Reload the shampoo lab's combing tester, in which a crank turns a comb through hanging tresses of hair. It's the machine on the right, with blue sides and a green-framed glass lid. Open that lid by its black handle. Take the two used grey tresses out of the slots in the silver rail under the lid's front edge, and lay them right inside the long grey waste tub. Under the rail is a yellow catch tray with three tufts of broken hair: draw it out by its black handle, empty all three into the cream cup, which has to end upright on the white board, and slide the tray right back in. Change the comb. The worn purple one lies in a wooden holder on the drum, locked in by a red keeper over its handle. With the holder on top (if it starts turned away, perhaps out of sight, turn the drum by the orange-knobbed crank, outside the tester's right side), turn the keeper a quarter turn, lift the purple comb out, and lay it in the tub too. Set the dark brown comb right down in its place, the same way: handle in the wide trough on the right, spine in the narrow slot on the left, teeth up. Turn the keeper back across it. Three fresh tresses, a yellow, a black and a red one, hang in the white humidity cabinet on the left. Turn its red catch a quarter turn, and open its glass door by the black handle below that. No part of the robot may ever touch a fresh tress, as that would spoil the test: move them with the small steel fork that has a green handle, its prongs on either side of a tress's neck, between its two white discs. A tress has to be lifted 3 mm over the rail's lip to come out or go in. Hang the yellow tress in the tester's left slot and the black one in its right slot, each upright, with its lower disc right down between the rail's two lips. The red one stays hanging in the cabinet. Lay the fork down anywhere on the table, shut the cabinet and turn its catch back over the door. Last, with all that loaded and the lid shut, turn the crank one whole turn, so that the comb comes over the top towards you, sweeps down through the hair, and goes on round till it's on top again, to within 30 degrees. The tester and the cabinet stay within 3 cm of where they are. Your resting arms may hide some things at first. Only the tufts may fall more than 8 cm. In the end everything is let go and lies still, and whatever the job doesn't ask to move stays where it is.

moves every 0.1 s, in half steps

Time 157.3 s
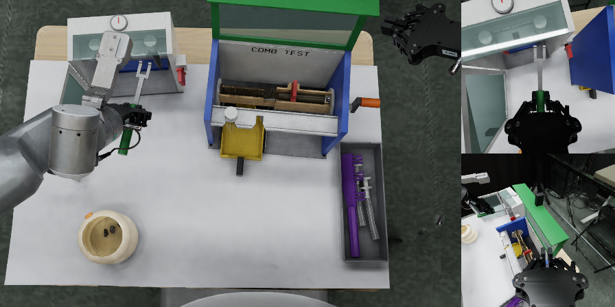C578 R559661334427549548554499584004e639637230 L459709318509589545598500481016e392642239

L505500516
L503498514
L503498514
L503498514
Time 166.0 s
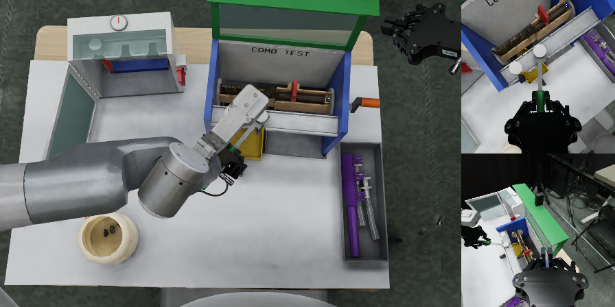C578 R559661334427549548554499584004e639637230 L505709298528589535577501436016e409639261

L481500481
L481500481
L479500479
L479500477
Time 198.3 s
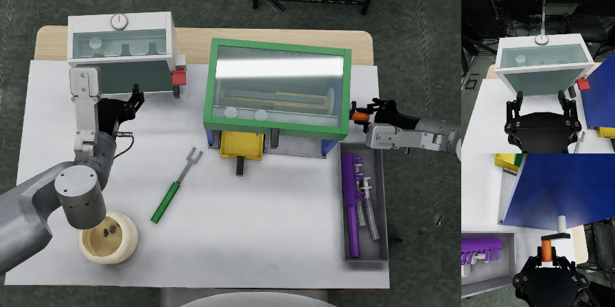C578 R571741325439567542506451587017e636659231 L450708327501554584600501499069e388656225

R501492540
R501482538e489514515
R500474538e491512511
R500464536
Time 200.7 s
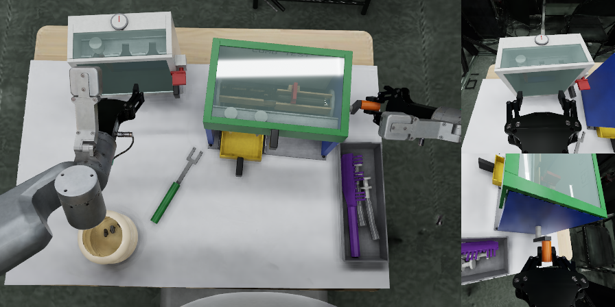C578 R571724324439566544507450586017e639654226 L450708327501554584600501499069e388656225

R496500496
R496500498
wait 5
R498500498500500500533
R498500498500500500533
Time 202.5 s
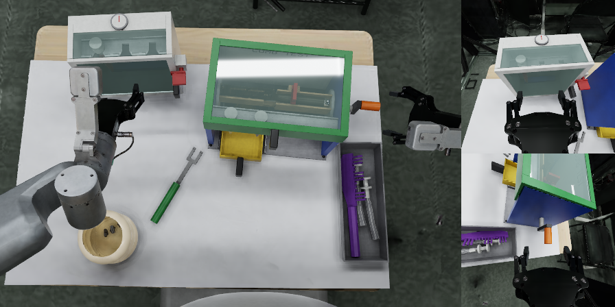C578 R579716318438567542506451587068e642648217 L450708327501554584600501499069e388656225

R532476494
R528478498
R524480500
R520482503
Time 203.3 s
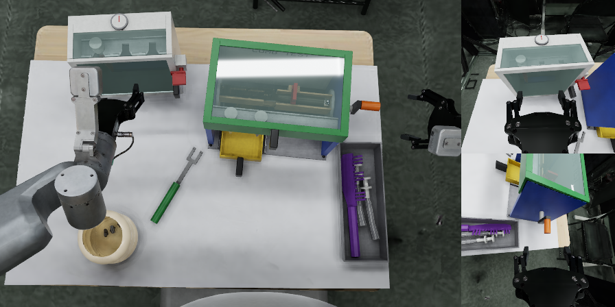C578 R586712315438567542506451587068e643646213 L450708327501554584600501499069e388656225

R518486505
R514490505
R508492507
R506492506
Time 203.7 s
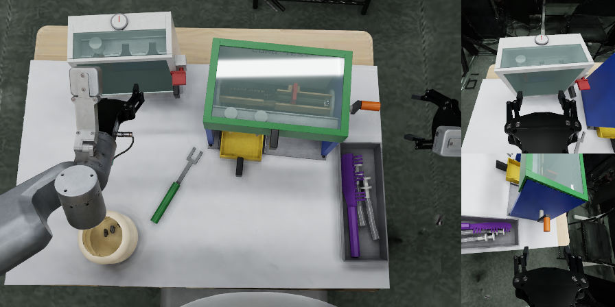C578 R587712314438567542506451587068e643645212 L450708327501554584600501499069e388656225

R506492506
R506492506
R506492506
R506494506
R504496506
R504498504
R504498504
R502498504
R502498504
R502498504
R502498504
R502498504
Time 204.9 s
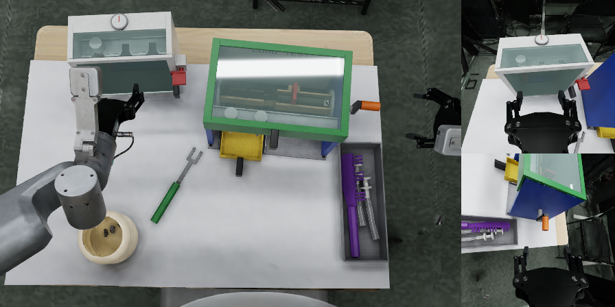C578 R587711315439567543507450587068e643645212 L450708327501554584600501499069e388656225

hold
hold
hold
hold
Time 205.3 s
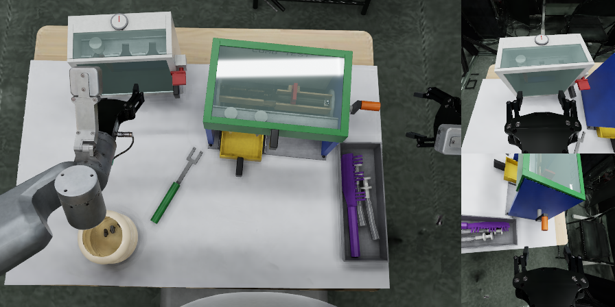C578 R587711315439566543507450586068e643645212 L450708327501554584600501499069e388656225

hold
hold
hold
hold
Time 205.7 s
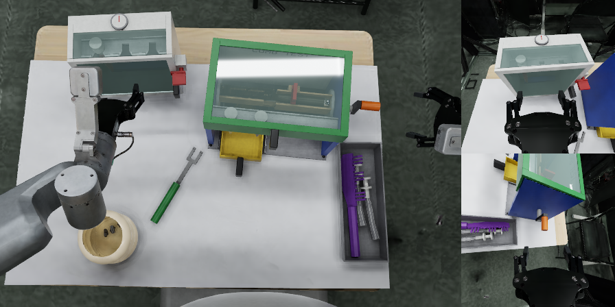C578 R587711315439566543507450586068e643645212 L450708327501554584600501499069e388656225

hold
hold
hold
hold
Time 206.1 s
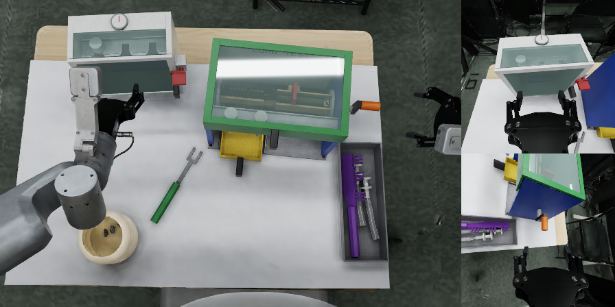C578 R587711315439566543507450586068e643645212 L450708327501554584600501499069e388656225

done
